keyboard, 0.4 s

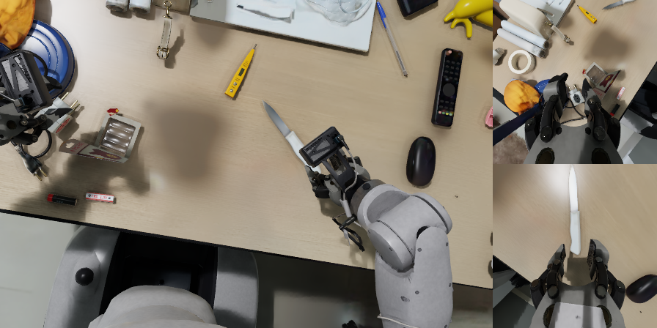R 277 803 -14, -27 88 39, 81 -1 59, 44. L -170 694 82, 66 68 33, 38 7 -92, 25. Camera 857, 17 99 -2, 99 -17 0

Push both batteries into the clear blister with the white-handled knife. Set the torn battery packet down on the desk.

R> a1 f3 s3 q1 x1 L> f15 s36 i4 e15 l2 x1
